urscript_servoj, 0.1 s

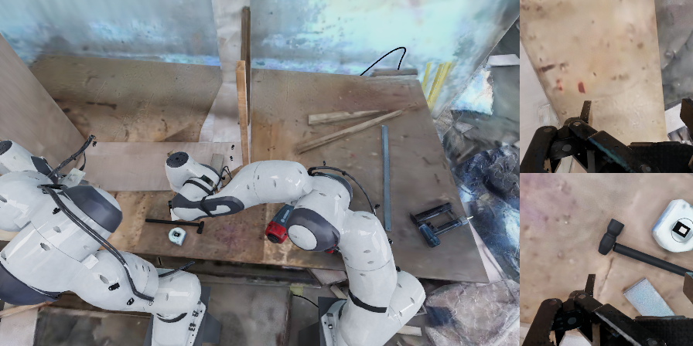R joints 39 40 27 -91 -15 128 44, 328 316 112, -8 6 -100, -37 92 9, 86. L joints 0 -5 57 -132 5 130 -29, 274 728 213, -1 0 -100, -98 18 1, 88. Camera -116 17 1141, 54 3 -84, 8 -100 1
servoj([0.6768, 0.6908, 0.4636, -1.5883, -0.2556, 2.2270, 0.7758]) # right
rq_move(4) # right
servoj([-0.0007, -0.0857, 0.9895, -2.3119, 0.0909, 2.2681, -0.4980]) # left
rq_move(0) # left

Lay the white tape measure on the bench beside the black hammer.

servoj([0.6249, 0.6176, 0.4889, -1.6896, -0.2960, 2.2991, 0.6339]) # right
rq_move(6) # right
